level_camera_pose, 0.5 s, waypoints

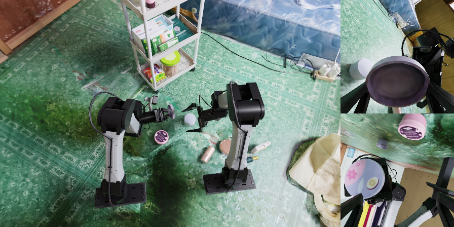R 61 880 429, -92 38 -8, 21 31 -93, 98. L -23 882 479, 93 18 33, 32 -86 -41, 76. Camera 1070, -2 88 47, 100 2 0
R515720357408538492521531407098 L494721370593518533532414459076

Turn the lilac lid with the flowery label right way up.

R515719357407535492520532407098 L494721369593518532531414459035
